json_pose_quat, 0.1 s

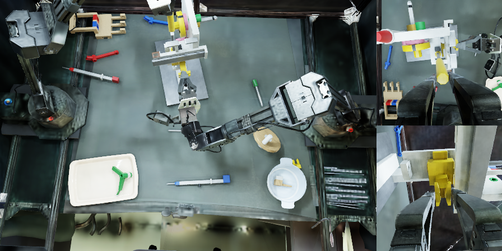R 81 29 158, 97 25 -2, 2 0 100, 22. L 149 63 389, 4 -25 -97, -98 -18 1, 16. Camera -303 -5 972, 27 2 -96, 4 -100 -1
{"right": {"position": [0.081, 0.029, 0.158], "rotation": [0.427, 0.436, 0.566, 0.554], "gripper": 0.022}, "left": {"position": [0.149, 0.063, 0.389], "rotation": [0.086, 0.762, -0.635, 0.097], "gripper": 0.016}}

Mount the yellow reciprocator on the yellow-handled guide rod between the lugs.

{"right": {"position": [0.083, 0.029, 0.157], "rotation": [0.429, 0.434, 0.567, 0.553], "gripper": 0.000}, "left": {"gripper": 0.000}}
